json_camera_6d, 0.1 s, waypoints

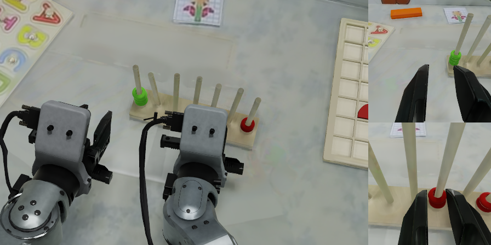R 35 -8 733, 18 -69 70, 98 17 -7, 17. L -108 -9 668, 27 -67 70, 95 28 -10, 26. Camera 711, 0 -35 -94
{"right": {"position": [0.035, -0.008, 0.733], "rotation": [0.073, -0.702, -0.708, 0.982, 0.175, -0.073], "gripper": 0.017}, "left": {"position": [-0.108, -0.009, 0.668], "rotation": [0.130, -0.690, -0.712, 0.955, 0.281, -0.098], "gripper": 0.026}}

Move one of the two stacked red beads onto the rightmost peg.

{"right": {"position": [0.037, -0.008, 0.733], "rotation": [0.083, -0.707, -0.702, 0.980, 0.185, -0.070], "gripper": 0.009}, "left": {"position": [-0.108, -0.009, 0.668], "rotation": [0.128, -0.690, -0.712, 0.956, 0.278, -0.097], "gripper": 0.025}}
